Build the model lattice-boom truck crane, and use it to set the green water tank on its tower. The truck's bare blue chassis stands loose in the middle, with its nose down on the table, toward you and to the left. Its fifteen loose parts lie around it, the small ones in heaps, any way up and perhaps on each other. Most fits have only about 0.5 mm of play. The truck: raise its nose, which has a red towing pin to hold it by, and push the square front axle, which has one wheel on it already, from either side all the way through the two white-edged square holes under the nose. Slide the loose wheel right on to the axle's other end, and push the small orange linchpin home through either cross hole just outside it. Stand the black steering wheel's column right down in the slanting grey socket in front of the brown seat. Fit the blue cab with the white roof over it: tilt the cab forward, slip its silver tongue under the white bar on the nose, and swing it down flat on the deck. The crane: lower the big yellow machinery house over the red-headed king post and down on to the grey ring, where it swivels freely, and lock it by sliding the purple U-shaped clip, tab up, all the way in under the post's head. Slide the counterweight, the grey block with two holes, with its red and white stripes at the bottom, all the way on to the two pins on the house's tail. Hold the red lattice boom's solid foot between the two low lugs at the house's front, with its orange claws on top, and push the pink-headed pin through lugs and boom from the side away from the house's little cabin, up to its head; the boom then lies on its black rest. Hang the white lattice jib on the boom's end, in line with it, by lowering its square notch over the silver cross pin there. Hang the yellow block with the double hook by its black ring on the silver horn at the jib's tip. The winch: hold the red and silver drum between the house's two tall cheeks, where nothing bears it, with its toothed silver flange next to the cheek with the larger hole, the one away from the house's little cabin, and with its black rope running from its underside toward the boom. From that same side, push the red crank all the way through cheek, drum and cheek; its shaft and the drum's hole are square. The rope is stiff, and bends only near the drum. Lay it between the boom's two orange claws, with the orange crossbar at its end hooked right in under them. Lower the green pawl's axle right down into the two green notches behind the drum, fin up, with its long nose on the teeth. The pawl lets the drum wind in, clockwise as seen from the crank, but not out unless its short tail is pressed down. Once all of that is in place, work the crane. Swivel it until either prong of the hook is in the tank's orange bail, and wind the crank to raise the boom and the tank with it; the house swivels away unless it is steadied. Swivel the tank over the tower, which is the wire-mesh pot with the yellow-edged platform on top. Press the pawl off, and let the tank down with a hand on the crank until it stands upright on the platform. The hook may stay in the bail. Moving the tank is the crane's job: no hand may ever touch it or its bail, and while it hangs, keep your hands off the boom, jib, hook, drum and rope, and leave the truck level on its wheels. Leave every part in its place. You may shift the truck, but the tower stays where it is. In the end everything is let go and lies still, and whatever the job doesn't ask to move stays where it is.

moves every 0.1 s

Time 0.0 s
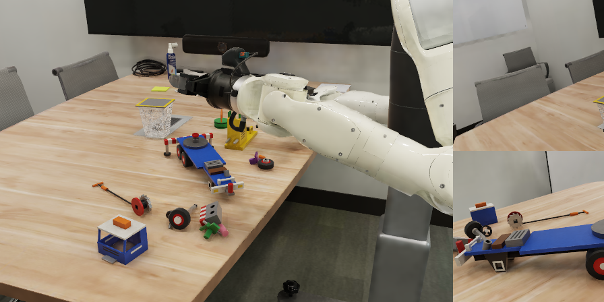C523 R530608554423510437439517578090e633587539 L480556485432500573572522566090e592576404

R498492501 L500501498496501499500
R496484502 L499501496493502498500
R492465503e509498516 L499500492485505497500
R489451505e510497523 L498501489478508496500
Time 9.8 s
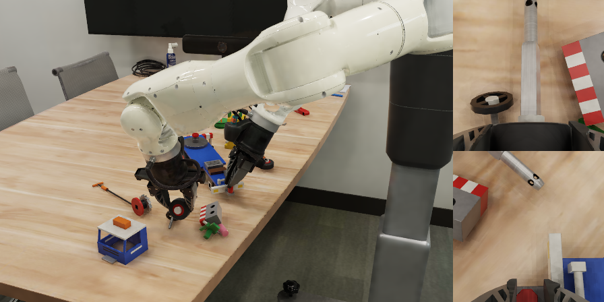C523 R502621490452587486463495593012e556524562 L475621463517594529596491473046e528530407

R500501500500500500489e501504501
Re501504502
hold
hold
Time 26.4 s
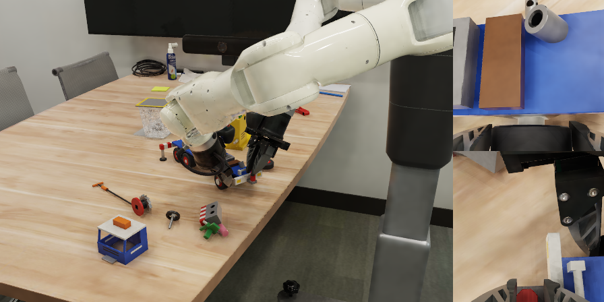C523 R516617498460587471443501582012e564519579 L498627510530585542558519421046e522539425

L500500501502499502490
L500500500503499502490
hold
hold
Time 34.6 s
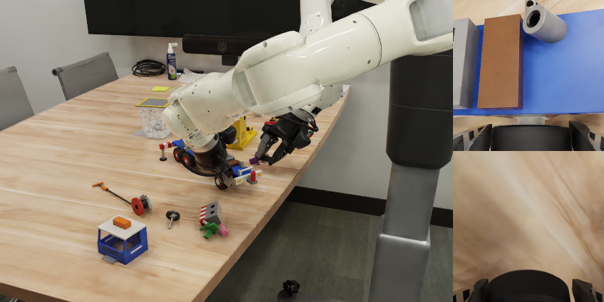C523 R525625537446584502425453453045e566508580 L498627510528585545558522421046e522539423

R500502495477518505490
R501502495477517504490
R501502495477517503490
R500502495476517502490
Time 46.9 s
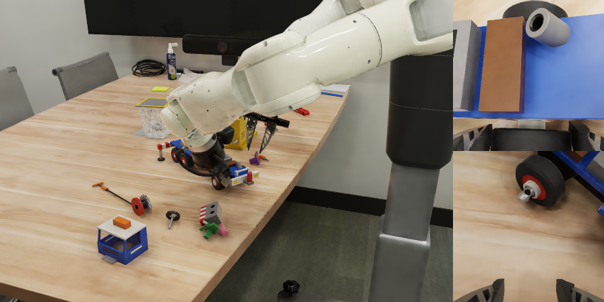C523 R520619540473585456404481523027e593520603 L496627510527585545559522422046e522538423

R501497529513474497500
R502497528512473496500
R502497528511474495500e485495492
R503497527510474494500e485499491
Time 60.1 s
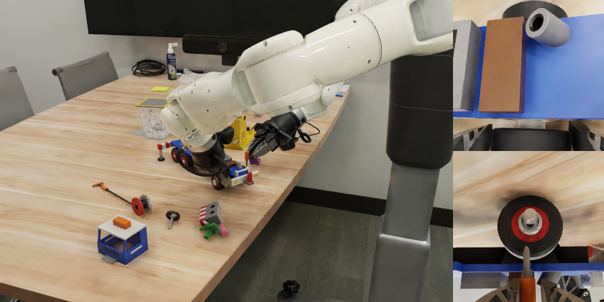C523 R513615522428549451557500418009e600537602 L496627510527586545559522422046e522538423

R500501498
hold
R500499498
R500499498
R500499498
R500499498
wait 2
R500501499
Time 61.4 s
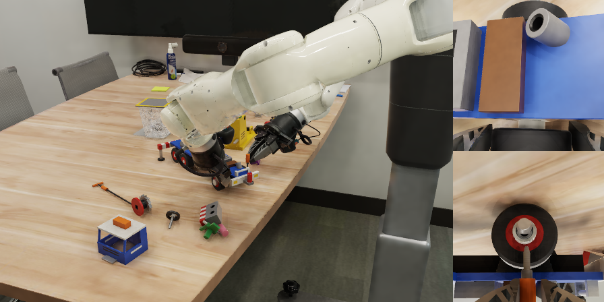C523 R514616521429550451557500418009e600537602 L496627510527586545559522422046e522538423

R500502501
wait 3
R500502501
R500504501
R500503501
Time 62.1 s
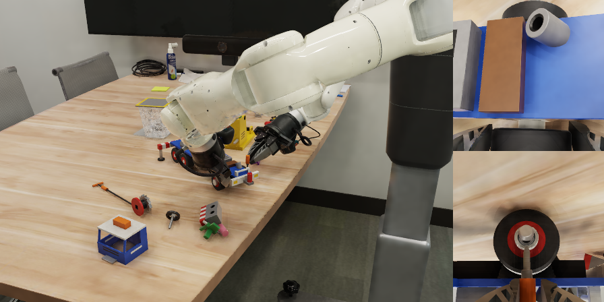C523 R514617521429550451557500418009e599538602 L496627510527586545559522422046e522538423

hold
hold
hold
R501502500
R501505500
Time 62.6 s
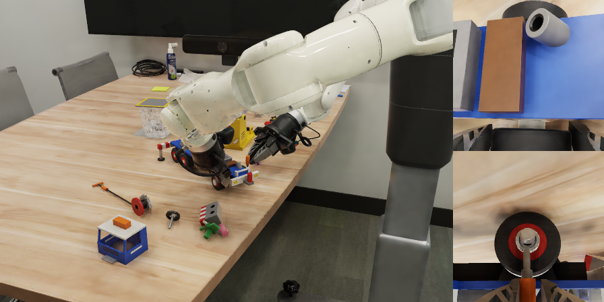C523 R514618521429550451557500418009e599538602 L496627510527586545559522422046e522538423

R501507499
R500506499
R501506500
R501506500
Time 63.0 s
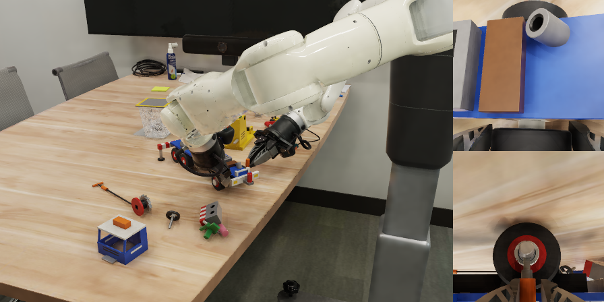C523 R514620521429550451557500418009e599539601 L496627510527586545559522422046e522538423

R501506500
R501506500
R501505500
R501503500
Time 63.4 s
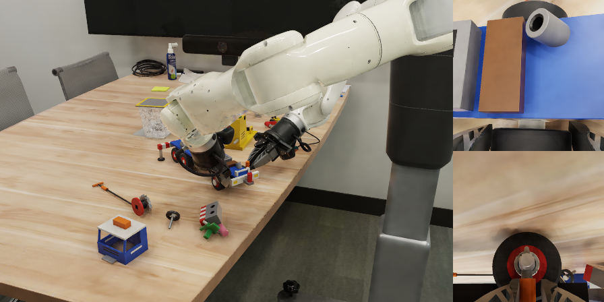C523 R514622521429550451557500418009e598540600 L496627510527586545559522422046e522538423

hold
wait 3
R501501500499500499514
R501501500499500499508
R500501500500500500505
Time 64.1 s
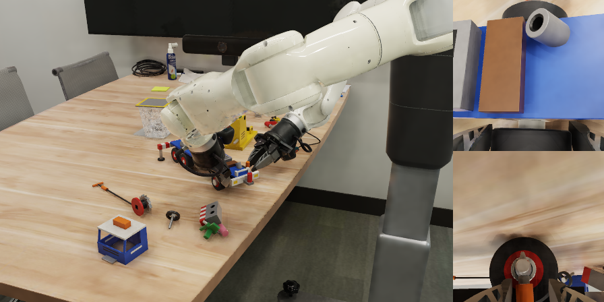C523 R514622521429550450557499418018e598540600 L496627510527586545559522422046e522538423

R498498500
R499498500
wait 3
R508492506
R516487512
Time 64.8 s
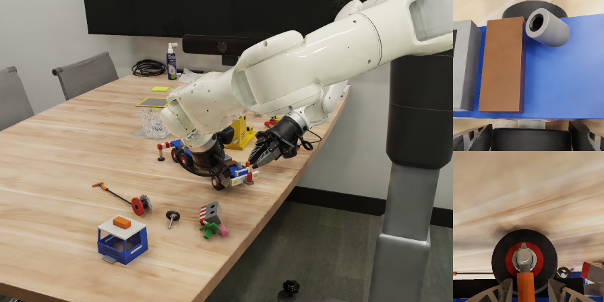C523 R516620523429550450557500418017e600539602 L496627510527586545559522422046e522538423

R513492510
R511494507
R512492507
R512493508
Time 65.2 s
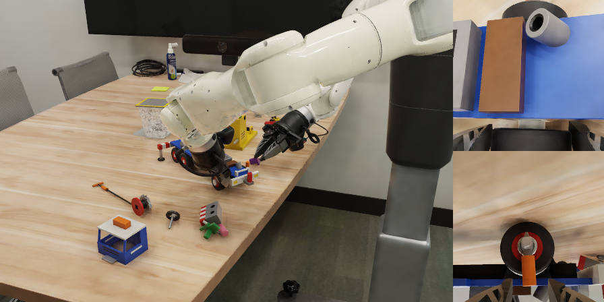C523 R521617526429550451557500418017e606535604 L496627510527586545559522422046e522538423

R510495505
R507497503
R503500501 L499500502
L497500504
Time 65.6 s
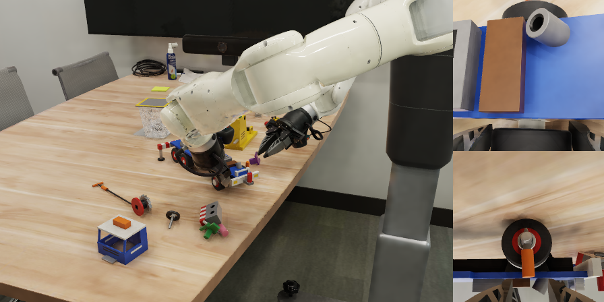C523 R523615527429550451557500418017e609534605 L496627510527586544558522422046e522538424

L497500504
L497500505
L497500506
L496500506
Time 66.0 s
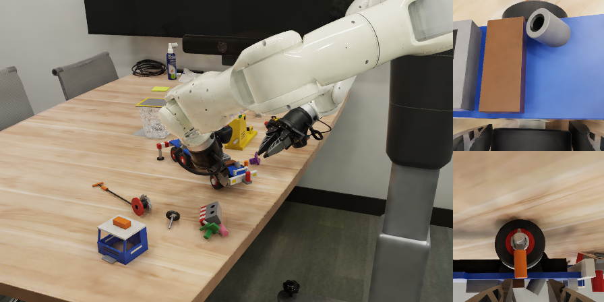C523 R523615527429550451557500418017e609534605 L495627511527586544558522422046e522539425

L496500505
L496501505
L497501505
L498501503
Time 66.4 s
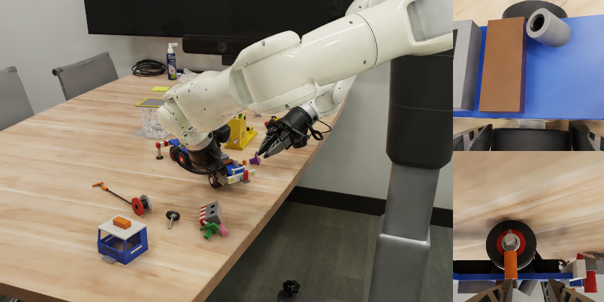C523 R523616527429550450557500418017e609534605 L494627512527585544558522422046e522539427

hold
hold
hold
L500501501500500500514
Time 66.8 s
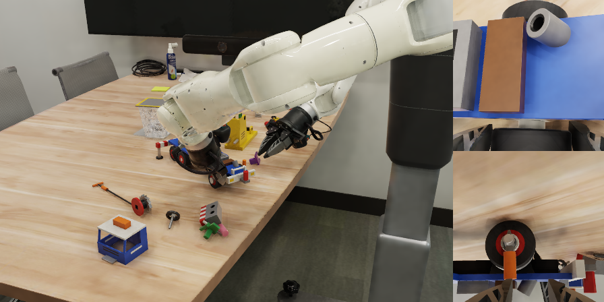C523 R523616527429550450557500418017e609534605 L494627512527585544558522422048e522539427

L500501501500500500508
hold
hold
hold
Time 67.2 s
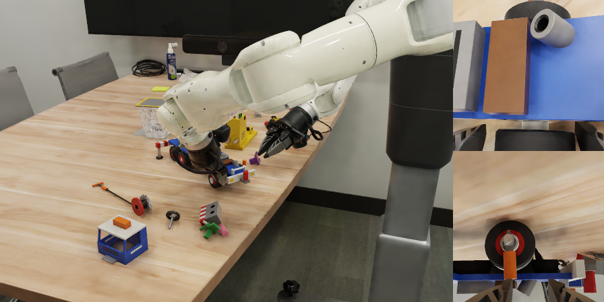C523 R523616527429550450557500418017e609534605 L494627513527585545558522422054e521539427

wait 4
L496488493
L493476487
L489465487501499500500
L491462489501498500500
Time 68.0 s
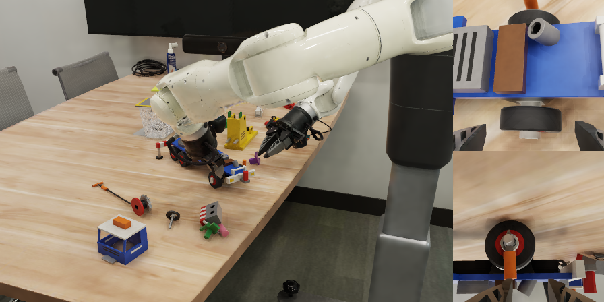C523 R523616527429550450557500418017e609534605 L491618508527585545559522422054e522535423

L495453497501494498500
L500444504502491495500
L505457525503491495500
L508475541502491495500e496505515
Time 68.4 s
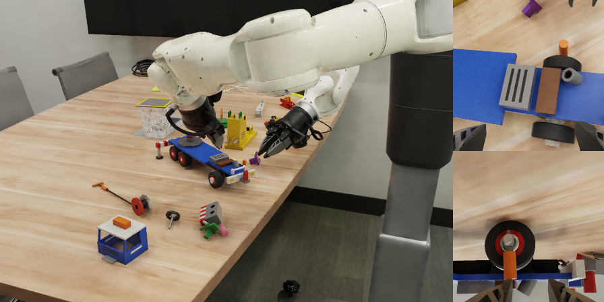C523 R523616527429550450557500418017e609534605 L491601513526583550571519432054e521530420

L515489556502492494500e494514528
L516495561503491493500
L516499563503491493500
L515500562502491494500
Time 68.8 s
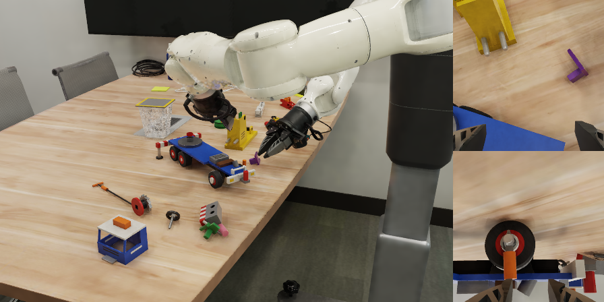C523 R523616527429550450557500418017e609534605 L497599538527578556581513443054e519535434

L515499563502491494500
L515498562502491493500
L515499561502490493500
L514499559502490494500e511515546
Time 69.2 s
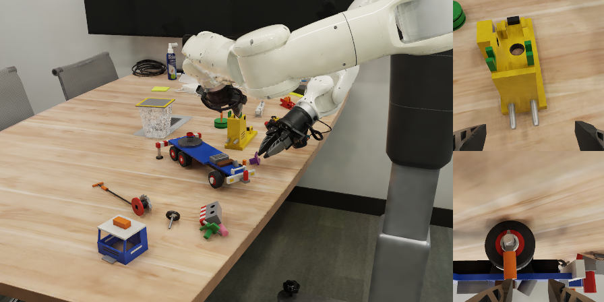C523 R523616527429550450557500418017e609534605 L503599564525575562589507455054e520539453

L512500551502492494500e513513542
L510500544502493494500
L505508526501494496500
L503514513501496497500
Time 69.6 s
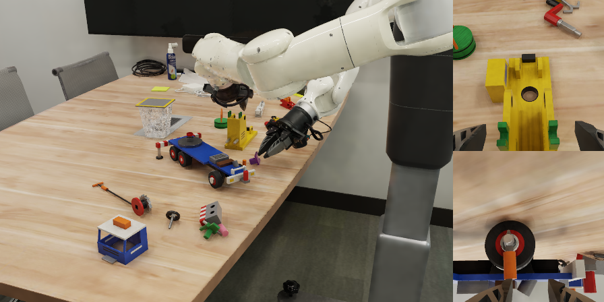C523 R523616527429550450557500418017e609534605 L506601579524571566593502463054e525543466

L500515503500497498500
L500510502501498498500
L500504501
hold
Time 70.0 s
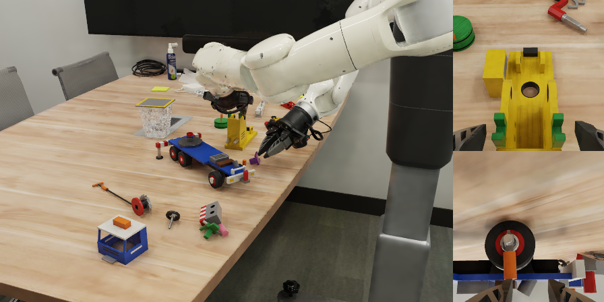C523 R523616527429550450557500418017e609534605 L507605579524571567594500466054e526546467

hold
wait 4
L503508508
L505515514
L507518514
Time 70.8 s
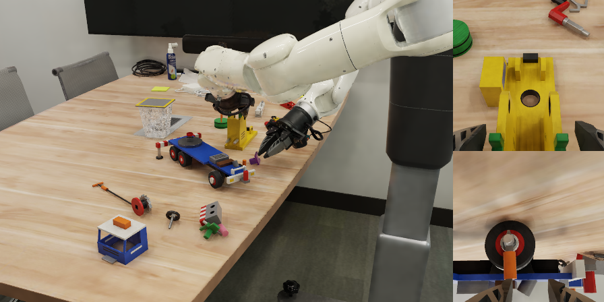C523 R523616527429550450557500418017e609534605 L508608583525570567594500466054e528546471

L504515511
L503512509
L502510507
L501507504
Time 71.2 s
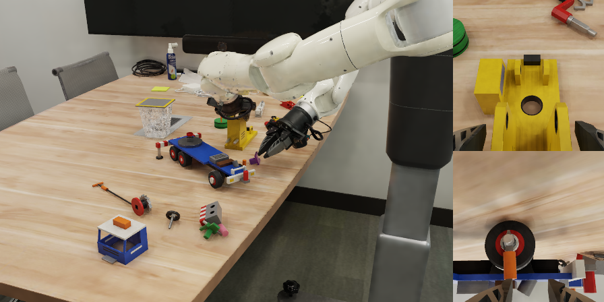C523 R523616527429550450557500418017e609534605 L509611587524570567594500466054e531547477

L502506503
L502507503
L503507504
L502507504
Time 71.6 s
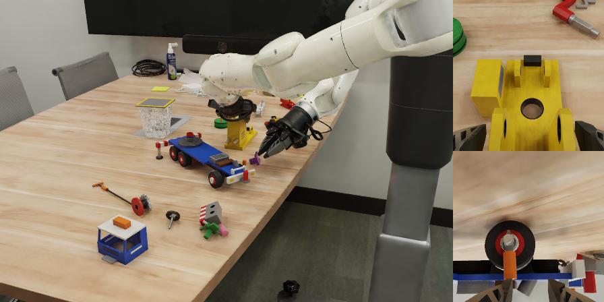C523 R523616527429550450557500418017e609534605 L510613589524570567594500466054e533546480

L502506503
L501504500499501500474
L501503499499501500474
L499501499500500501485
